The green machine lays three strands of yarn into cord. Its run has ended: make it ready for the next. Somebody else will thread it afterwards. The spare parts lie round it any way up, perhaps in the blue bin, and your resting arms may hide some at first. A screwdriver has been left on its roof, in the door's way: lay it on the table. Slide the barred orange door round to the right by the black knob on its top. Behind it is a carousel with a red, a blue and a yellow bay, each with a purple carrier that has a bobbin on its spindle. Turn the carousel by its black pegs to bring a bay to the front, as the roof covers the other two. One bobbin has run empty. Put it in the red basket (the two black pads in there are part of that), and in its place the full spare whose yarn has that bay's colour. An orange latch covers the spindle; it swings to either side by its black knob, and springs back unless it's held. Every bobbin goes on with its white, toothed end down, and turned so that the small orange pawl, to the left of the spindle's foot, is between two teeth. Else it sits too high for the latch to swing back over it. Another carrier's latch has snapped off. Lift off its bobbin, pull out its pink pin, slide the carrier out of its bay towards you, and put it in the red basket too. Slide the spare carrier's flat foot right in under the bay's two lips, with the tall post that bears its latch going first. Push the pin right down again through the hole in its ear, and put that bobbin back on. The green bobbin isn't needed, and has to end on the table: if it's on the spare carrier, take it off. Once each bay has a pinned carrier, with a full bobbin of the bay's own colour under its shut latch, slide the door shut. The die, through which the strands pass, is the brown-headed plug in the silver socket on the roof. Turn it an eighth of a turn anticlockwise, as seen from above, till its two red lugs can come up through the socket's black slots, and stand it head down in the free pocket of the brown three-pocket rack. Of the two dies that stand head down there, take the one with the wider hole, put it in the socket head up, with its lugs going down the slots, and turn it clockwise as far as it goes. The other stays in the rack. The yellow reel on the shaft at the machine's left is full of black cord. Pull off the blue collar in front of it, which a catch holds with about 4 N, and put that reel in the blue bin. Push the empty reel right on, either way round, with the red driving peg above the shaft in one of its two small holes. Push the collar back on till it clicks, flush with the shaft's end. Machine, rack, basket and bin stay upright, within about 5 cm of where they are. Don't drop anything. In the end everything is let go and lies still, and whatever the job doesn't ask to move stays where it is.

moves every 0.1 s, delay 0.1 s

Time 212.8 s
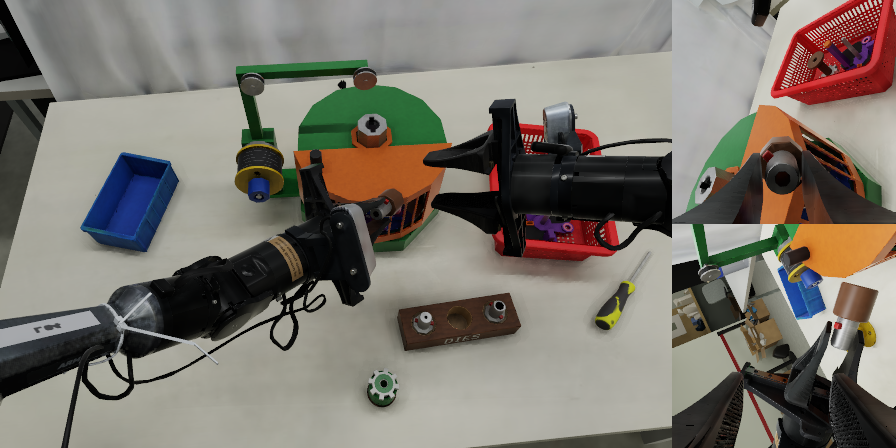C560 R525607329417540538520586453045 L513632331568541560529561426017

R530492487499507498500 L557564472448488508490
R515497491499503498500 L551558457453490508490
R507500494 L545551449457491509490
R502500496 L531537456468493508490
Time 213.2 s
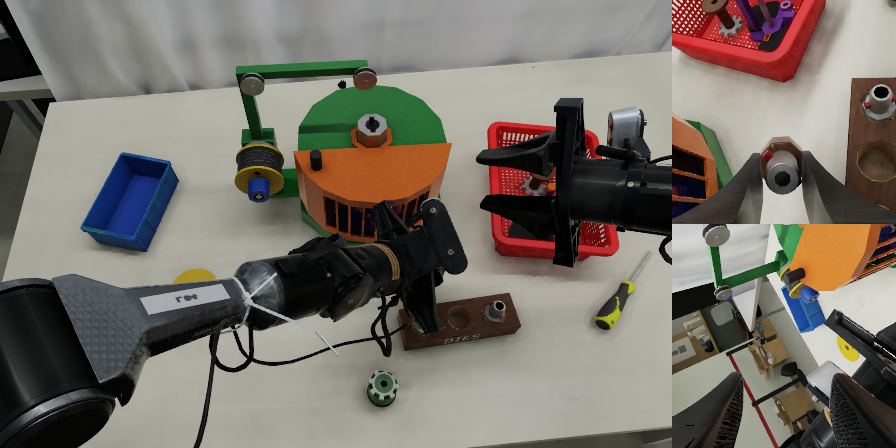C560 R533604326419541542518585451045 L532652321557574537537517409017

R501500497 L520524466478495507490
R501500498 L509511481488497503490
R501500498 L503504492494498501490
L501500497
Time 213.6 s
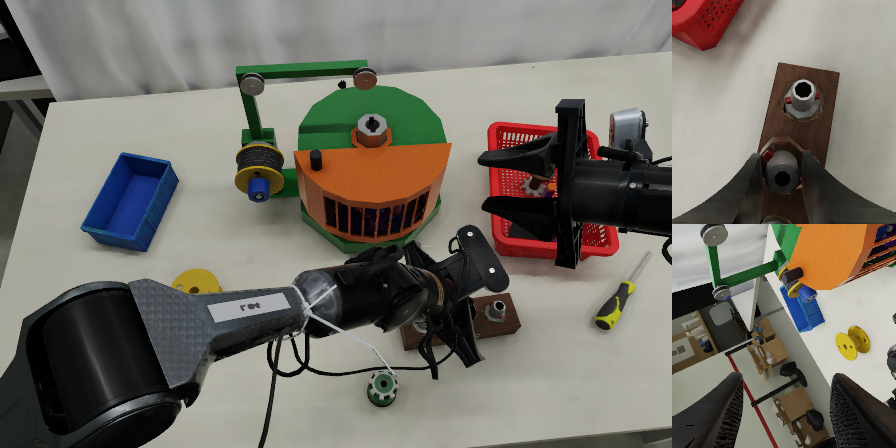C560 R533604326419542542519585451045 L537658313552582525540503408017

L501499498
hold
hold
hold
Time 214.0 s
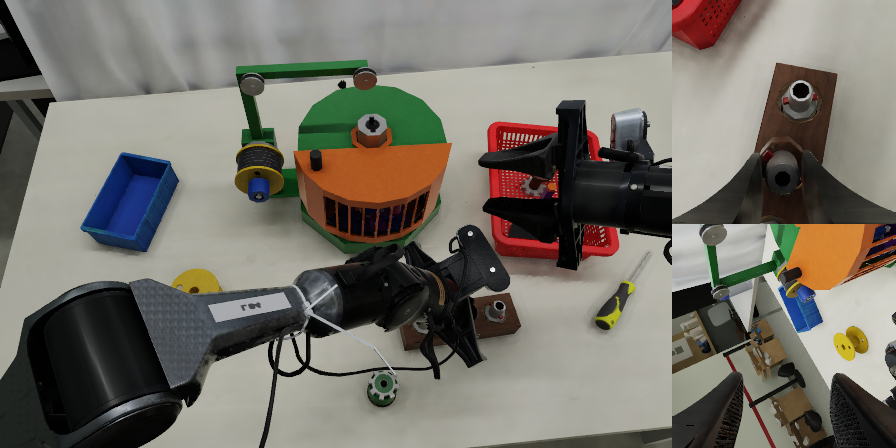C560 R533604326420542542519585451045 L537658313552582525540502409017

hold
L500502499498501502490
L500503499497501503490
L499506499498502503490
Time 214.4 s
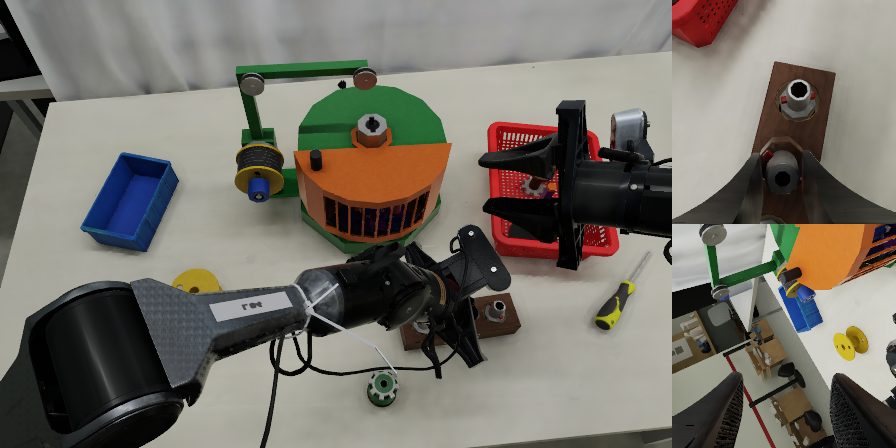C560 R533604326420542542519585451045 L537658312551583523540501409017

L497508500
L495507499
L492505498
L493507499499500503490
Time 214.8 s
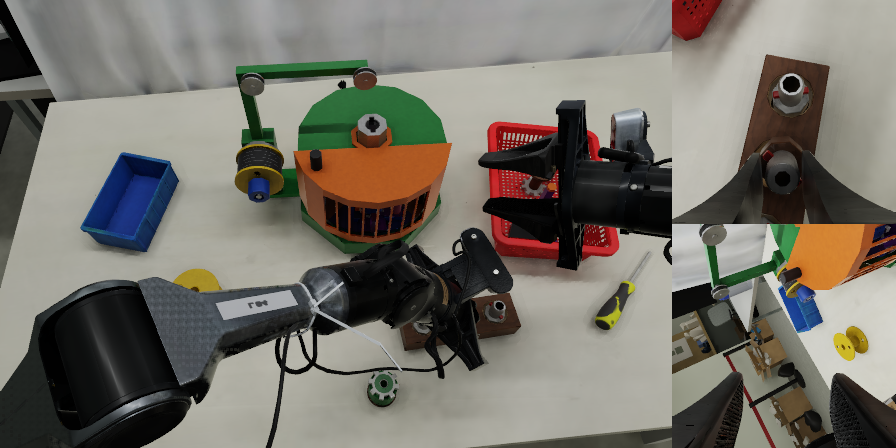C560 R533604326420542542519585451045 L537660311550584521539500408017

L495509500497500506490
L497510501496500508490
L498512501495500510490
L496511501497501508490
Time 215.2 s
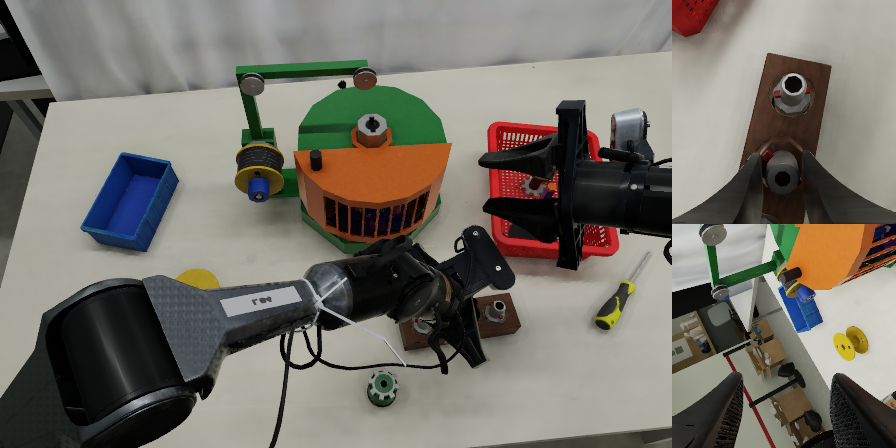C560 R533604326420542542519585451045 L538660312547586519540499408017

L495510500498501506490
L494511500499501504490
L494511499500500504490
L494510499500500504490
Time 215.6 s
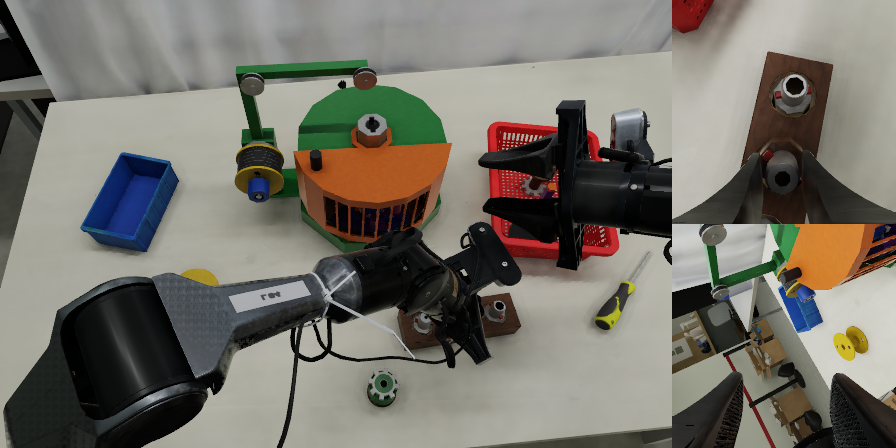C560 R533604326420542542519585451045 L538660312545588518540498408017

L494510499499500503490
L495510499500501503490
L495509499500501503490
L495509499499501503490
L495508500
L496508499
L496508498
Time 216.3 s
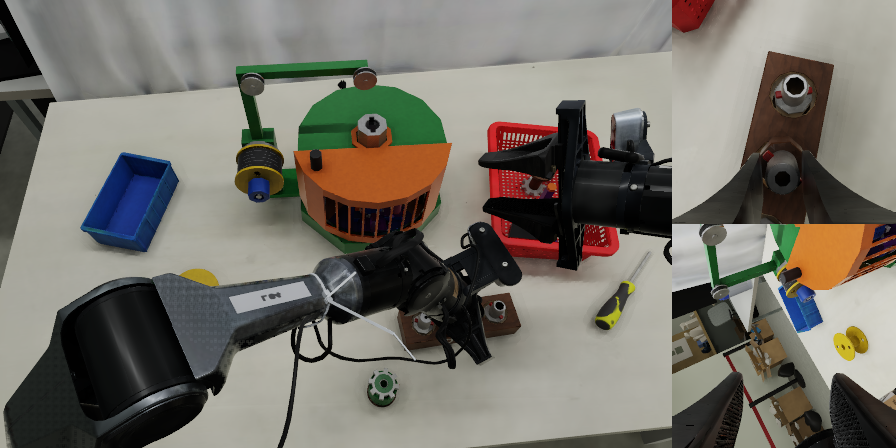C560 R533604326420542542519585451045 L538660312544588518540498408017

L497507499
L497507499
L497506499
L497506499
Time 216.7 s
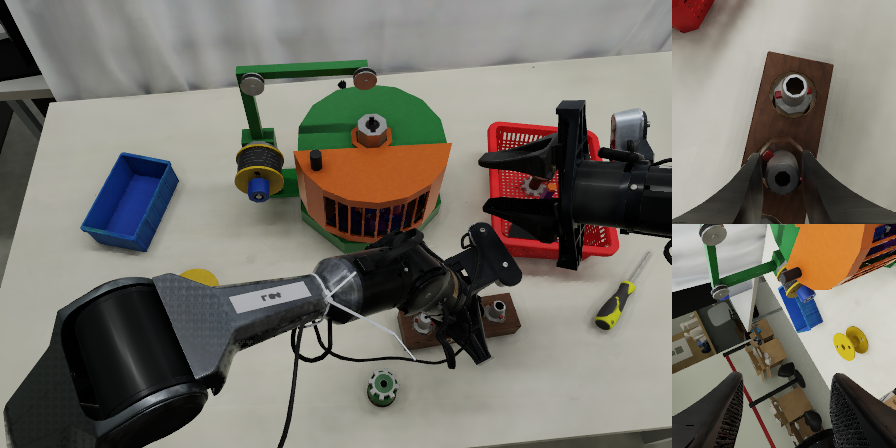C560 R533604326420542542519585451045 L538660312544588518540499408017

L497506499
L497506499
L497506499
L497506499
L497506499
L497506499
L498502499
L498497500
L497495500
L496493499
L496493499
L497493499
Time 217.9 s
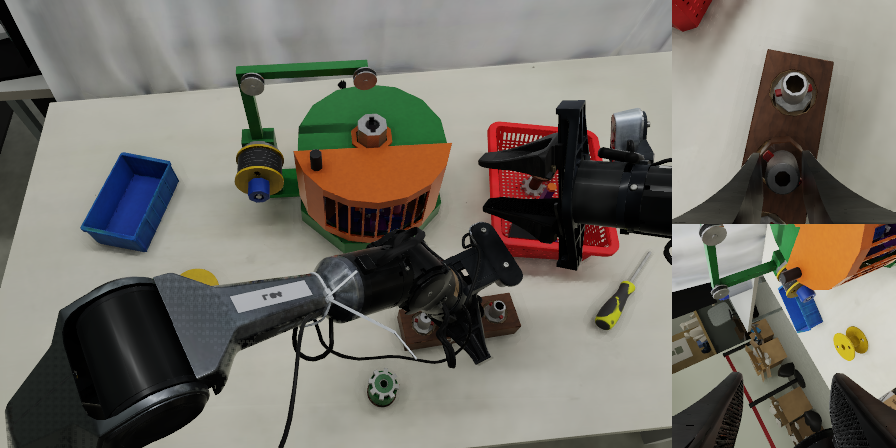C560 R533604326420542542519585451045 L537660312543589517539499408017

L499492500
L502488500
L502487501501499497490
L503487501501499497490
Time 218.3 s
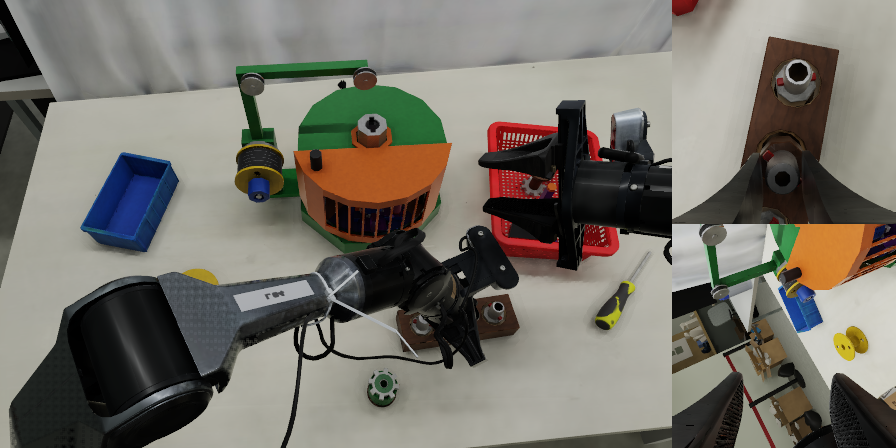C560 R533604326420542542519585451045 L536662312541590516539499408017

L503487500501499497490
L502488500
L502489501
L502493501
L503495502
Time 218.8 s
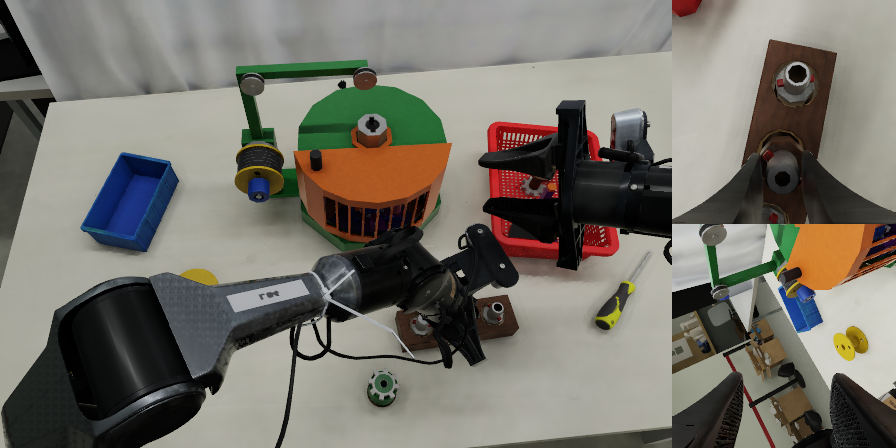C560 R533604326420542542519585451045 L536660311541590516539499408017

L503497502
L502497502
L503497502
L502498501
L502498501
L502498502
L502499501
L502499501
L502499501
hold
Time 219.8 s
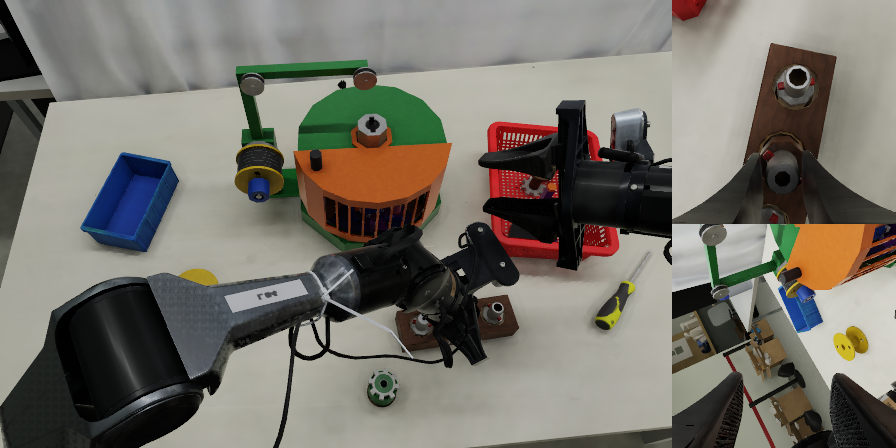C560 R533604326420542542519585451045 L536659312542589517539499408017

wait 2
L500501500500500501490
L499503499499501502490
L499506499499501503490
L498509498498501504490
L497512498497501505490
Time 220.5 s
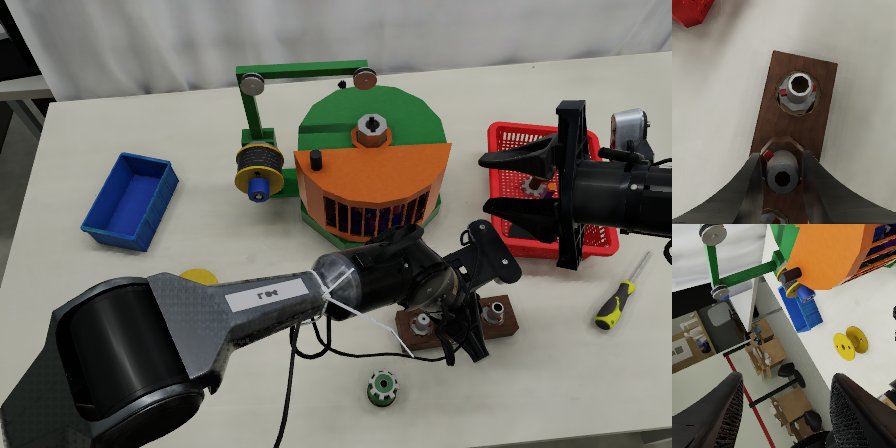C560 R533604326420542542519585451045 L537659312542589517539499408017

L497513498497501505490
L497510497498501504490
L497508497498501504490
L497509497498500504490
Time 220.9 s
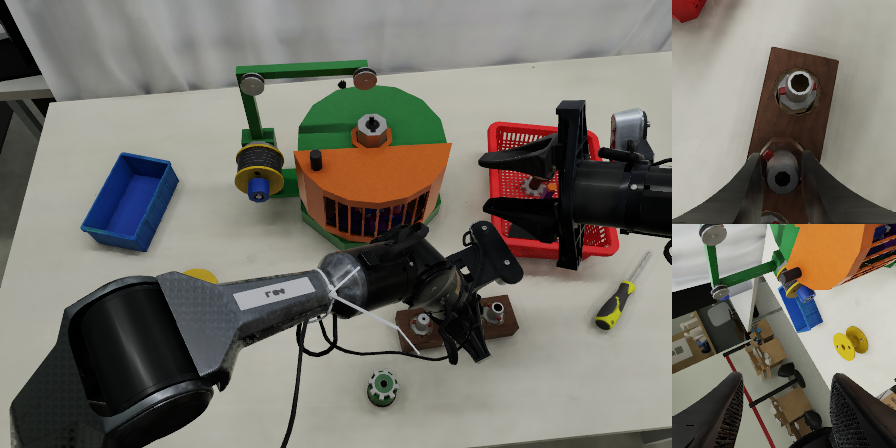C560 R533604326420542542519585451045 L537660312540590516539499408017

L496509498498500503490
L496509497499500503490
L496509497499501503490
L496508497499501503490
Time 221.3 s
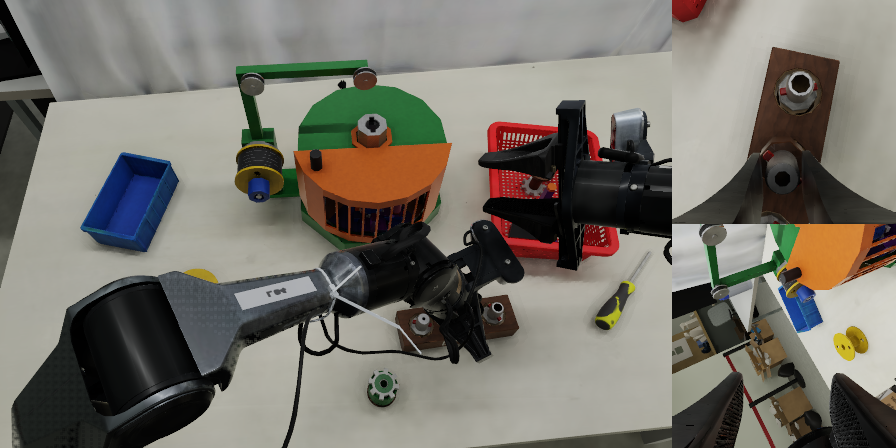C560 R533604326420542542519585451045 L537660312540590516539499408017

L497508498499500503490
L497507498
L497507498
L497506498
L497506498
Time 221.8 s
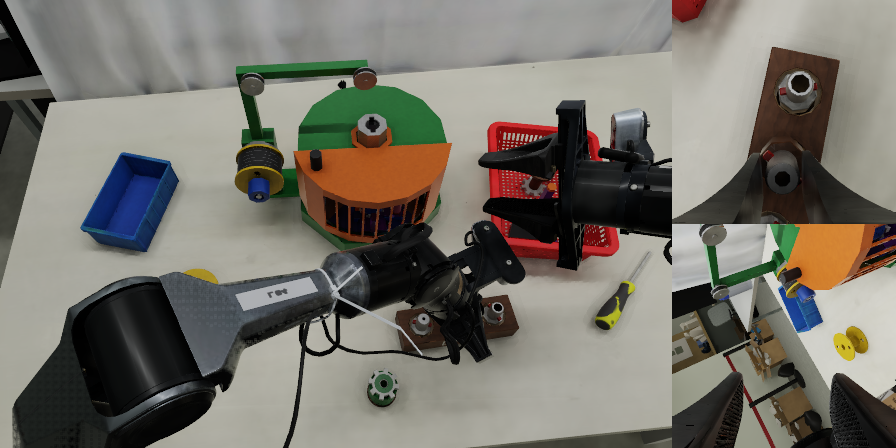C560 R533604326420542542519585451045 L537660312539590516539499408017

L497506498
L498505499
L498505499
L498504499
L498504499
L498504499
L498504499
L499504499
L498504499
L498504499
L498504499
L499504499
L499500499
L499497499
L499494499
L500491499
L500492499
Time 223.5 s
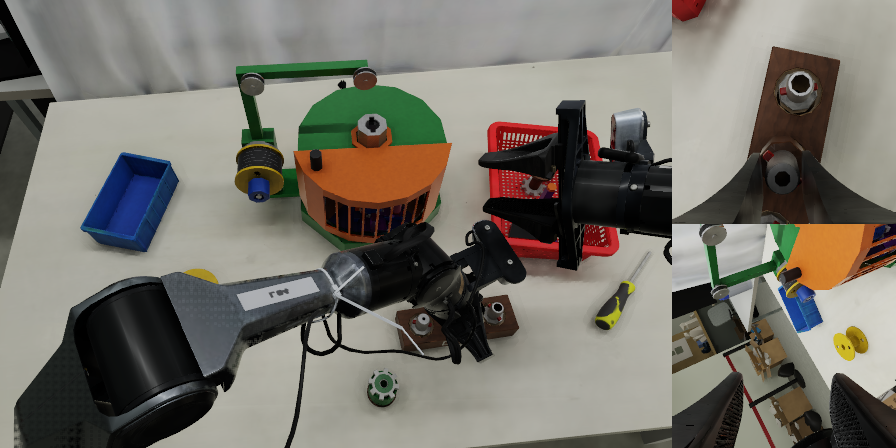C560 R533604326420542542519585451045 L537660312539591516540499408017

L500492500
L503488501
L504485502501501496490
L505484502501500496490
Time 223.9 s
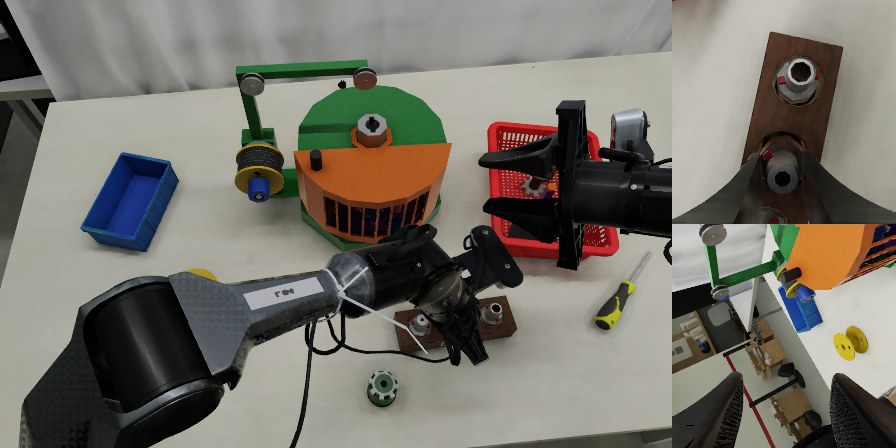C560 R533604326420542542519585451045 L536662312535593514539499408017

L505484502502501496490
L504485502501500496490
L504486502501500497490
L504488501501500497490
L504491501
L504494502
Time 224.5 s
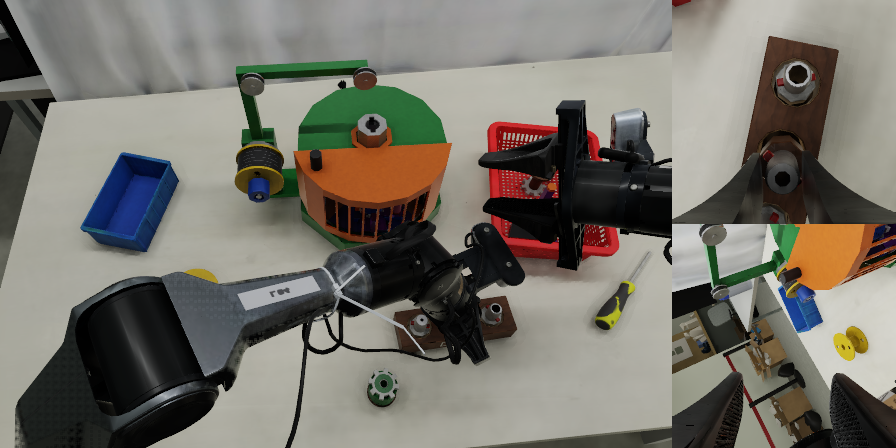C560 R533604326420542542519585451045 L536660311536592514539499408017

L503497502
L502498502
L502499501
L502499501
L501499501
hold
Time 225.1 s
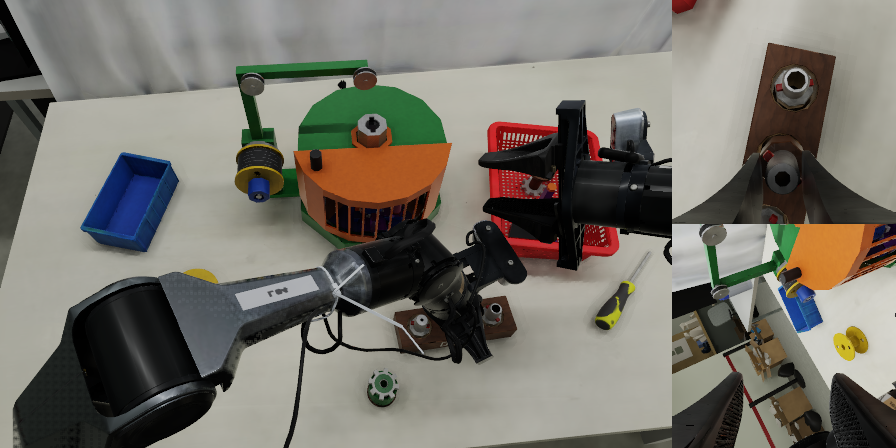C560 R533604326420542542519585451045 L536659311537592514539499408017

hold
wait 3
L498501500
L497501499
L497502499
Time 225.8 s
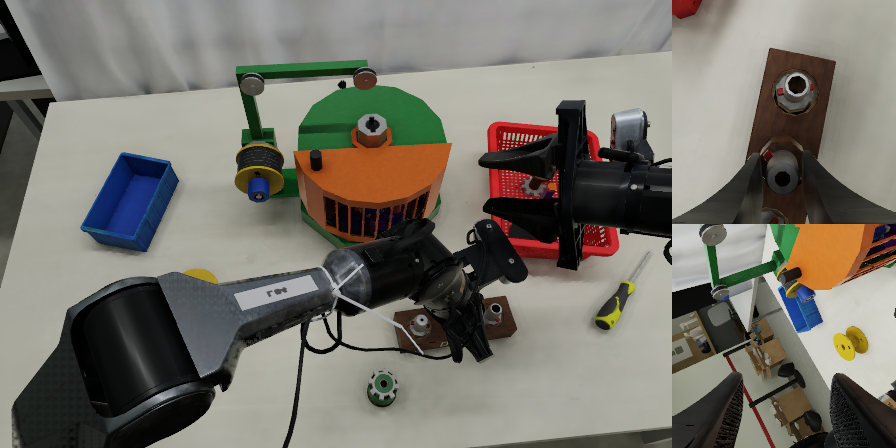C560 R533604326420542542519585451045 L536659312538591515539499408017

L496503498
L497502499
L498502499
L498501500
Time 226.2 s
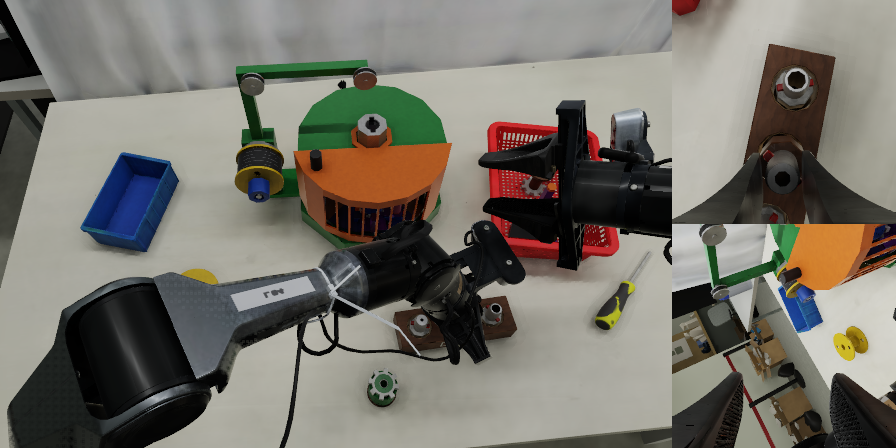C560 R533604326420542542519585451045 L536659311538591515539499408017

L498502499
L499503500499500502490
L499505500
L500506500
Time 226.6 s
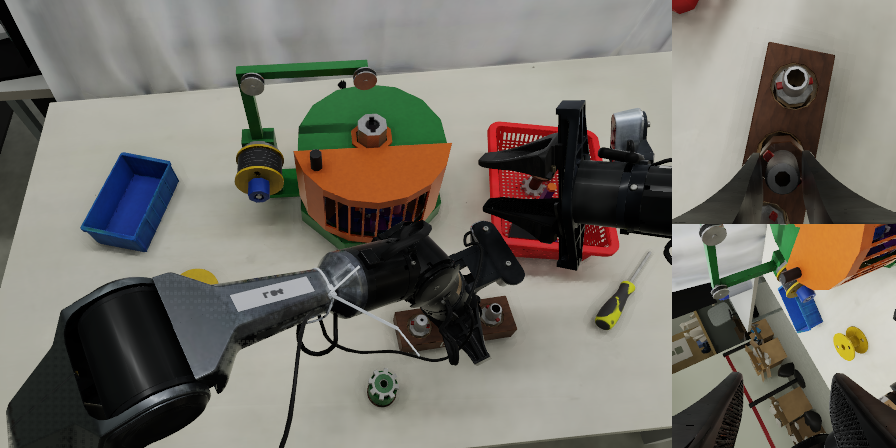C560 R533604326420542542519585451045 L536659311538592515539499408017

L500509500
L500510500499500503490
L500510500
L500508500
L500506500
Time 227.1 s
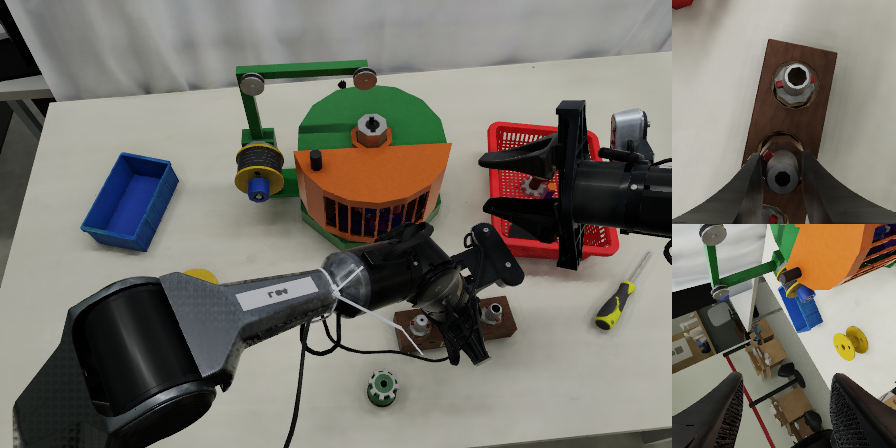C560 R533604326420542542519585451045 L536661311537592514539499408017

L500505500
L500504500
L500504500
L500504500
L500503500
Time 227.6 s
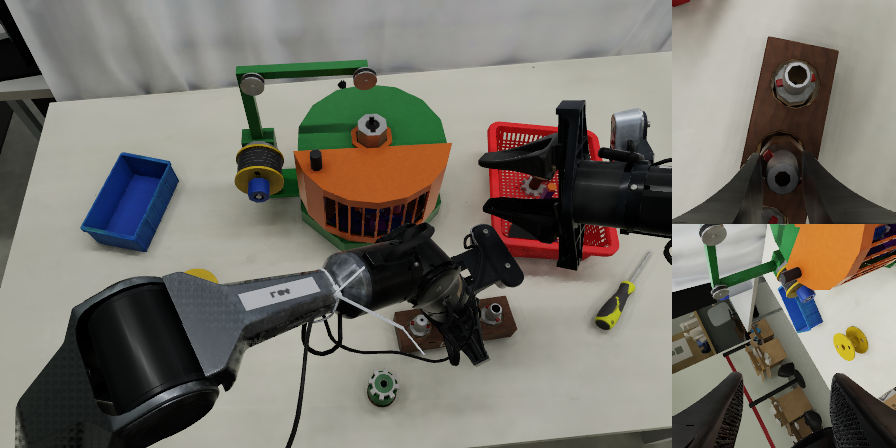C560 R533604326420542542519585451045 L536661311536592514539499408017

L499502500
hold
hold
hold
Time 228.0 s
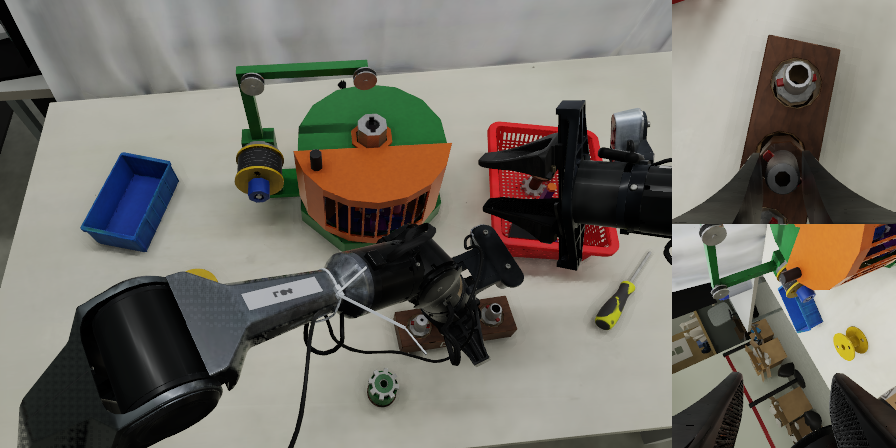C560 R533604326420542542519585451045 L536662311536592514539499408017

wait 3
L500504500499500500490
L501508500499500501490
L501511500
L501512500499501502490
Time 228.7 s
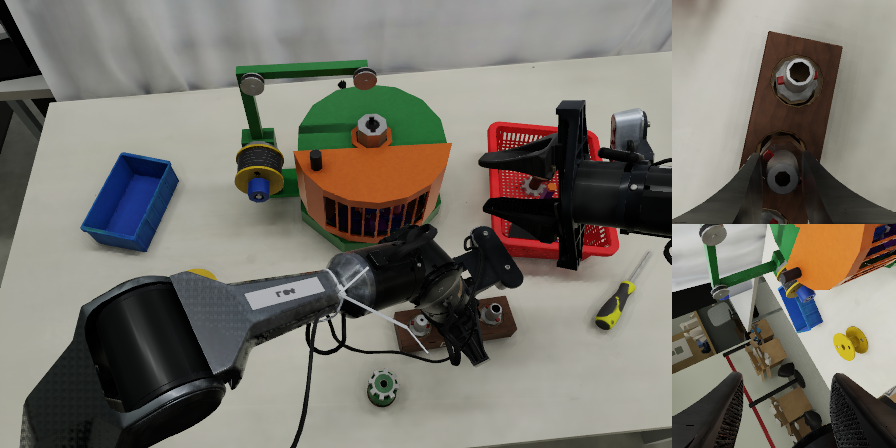C560 R533604326420542542519585451045 L536664311534593513539499408017

L501511500
L501511500499500502490
L501506500
L500503500
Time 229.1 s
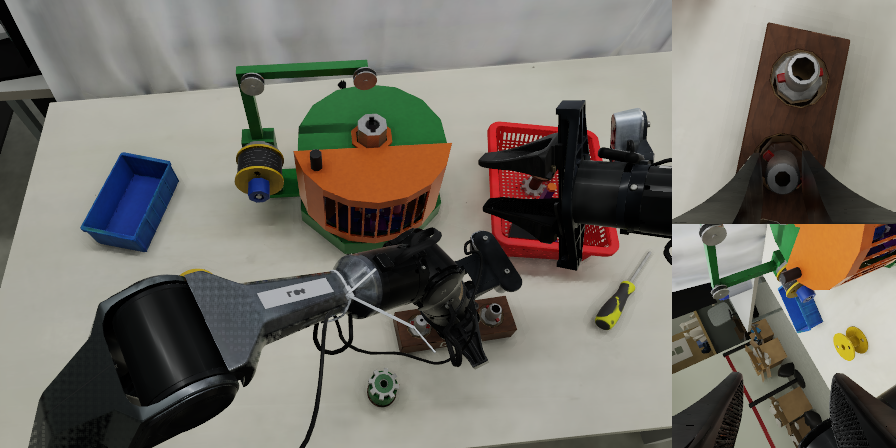C560 R533604326420542542519585451045 L536666312533594512539498408017

L500503499
L499503499
L499503499
L499503499
L499503499
L499503499
L499502500
L499502500
L500502499
L500502499
L499502500
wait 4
R500499503503500497500 L500501500500501500517
R500498506505500494500 L500501500500501500517
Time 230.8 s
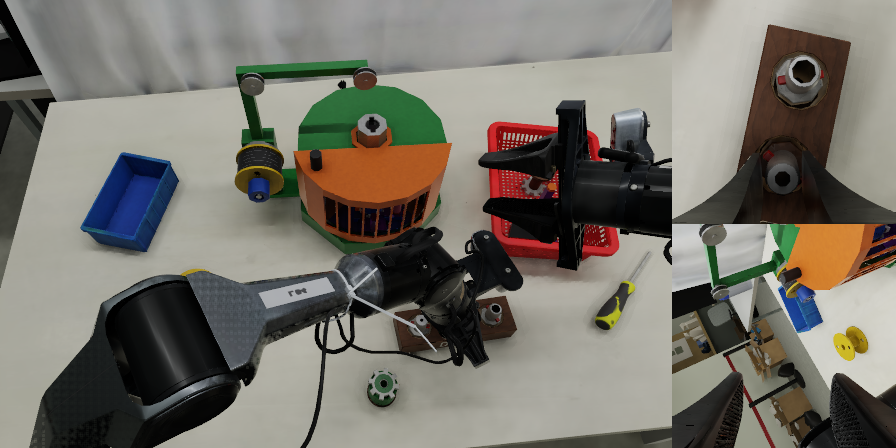C560 R533604326420542542519585451045 L536667312533594512539498408019

R501492515512499487500 L500501500500501500511
R501486522519497481500 L501496500
R501480527524497477500 L500486499
R501478530525497476500 L498480499
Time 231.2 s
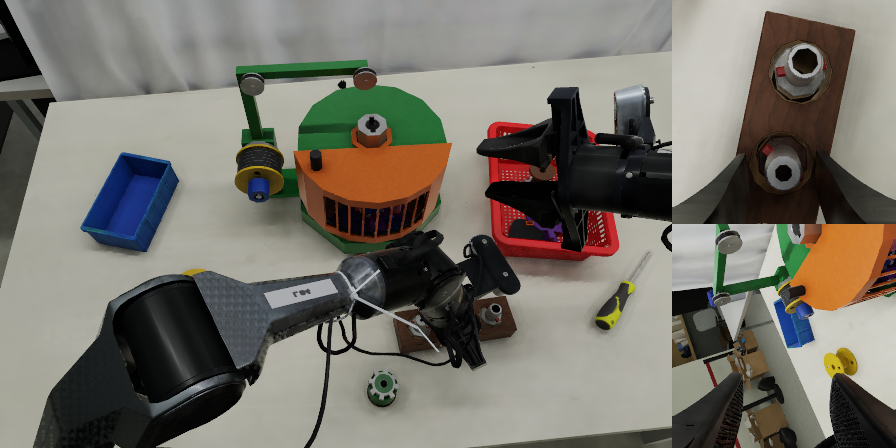C560 R533600331426547548535588467045 L535669311532594512539498408033

R501482525520498482500 L502474499501508496500
R500487520514499487500 L507471499501516495500
R499495512507499493500 L518475502502524491500
R499499508504500496500 L527478506503529488500
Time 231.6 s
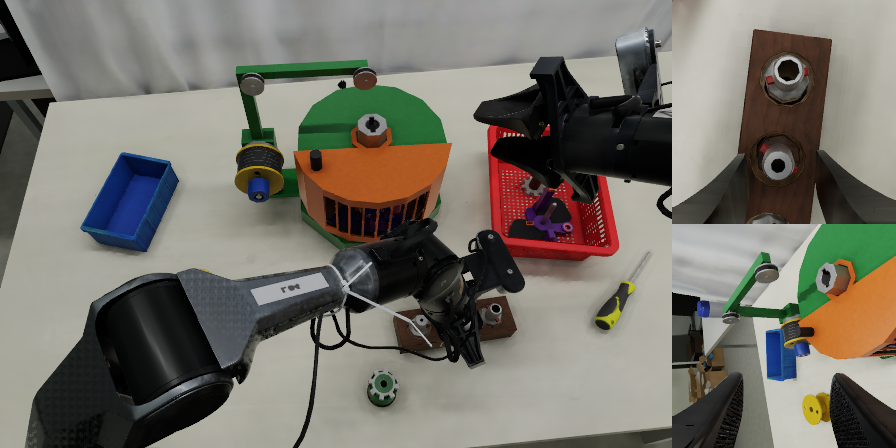C560 R533595336433549555549586484045 L537663311536593509528498404033

R499501505 L526484506503525488500
R499501505 L519491505503519491500
R500501504 L511495501501510495500
R499501504 L506495500500505497500
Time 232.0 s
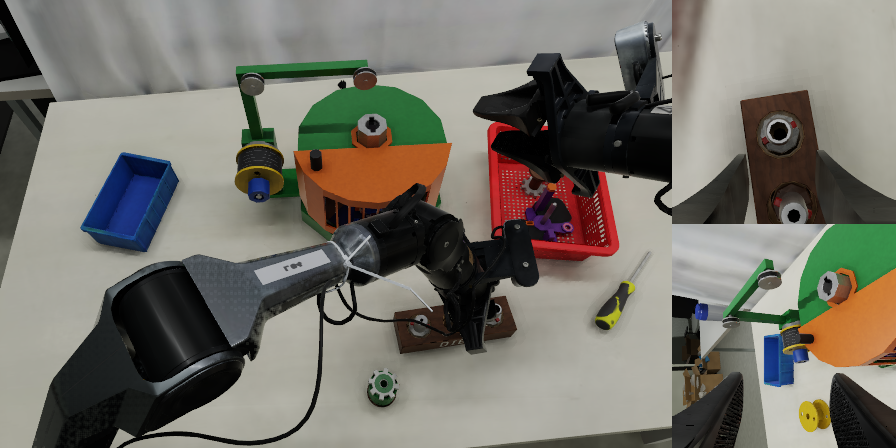C560 R533595337433549557550585485045 L544659313548588501502500400033

R499501503 L503495500
R500500502 L502495500
L502495501
L502495501
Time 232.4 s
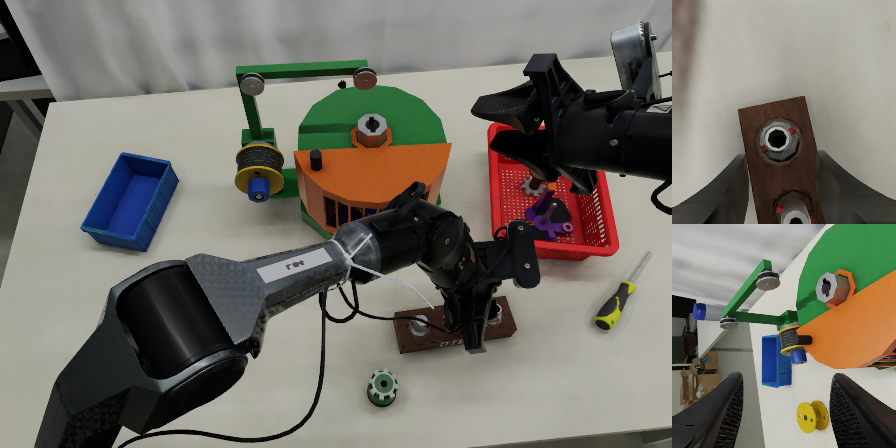C560 R533595338434549557551585486045 L545659313549587500499500400033

L501496501
L500498500
hold
hold
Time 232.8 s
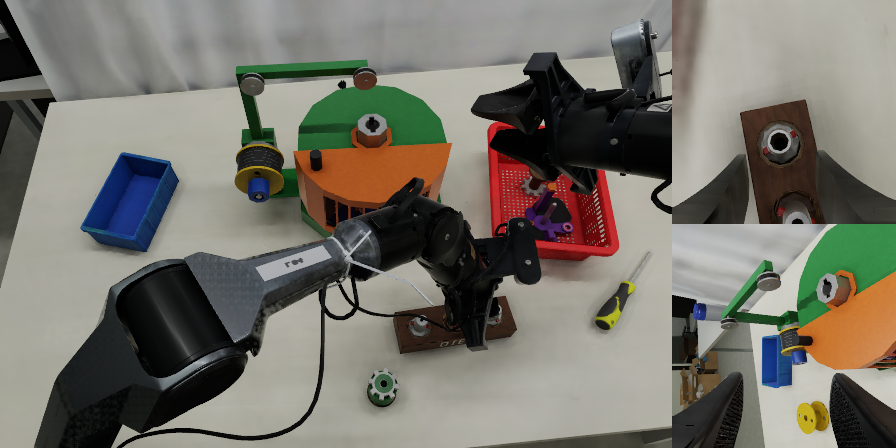C560 R533595338434549557551585486045 L545658313549587499499499400033

hold
L501501500499497502500
L502501500499493504500
L505504499499486508500
L507507499499481513500
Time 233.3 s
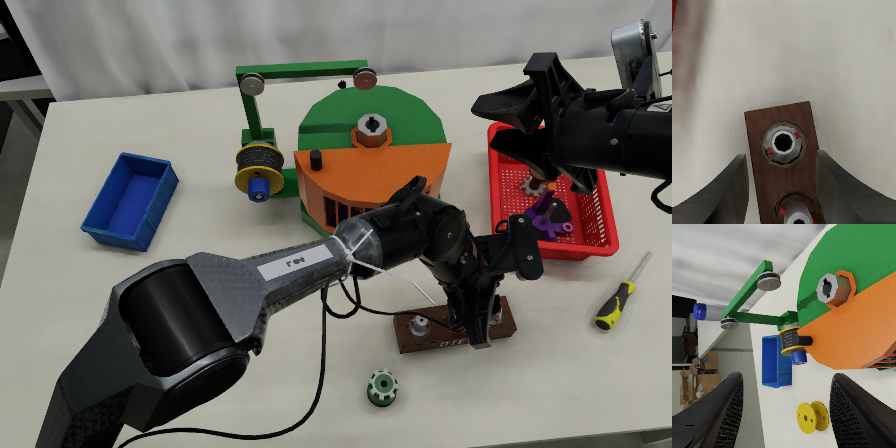C560 R533595338434549557551585486045 L545658314548588501505498400033

L509514497499482513500
L508519498499484511500
L507521500500490507500
L506520501500495504500
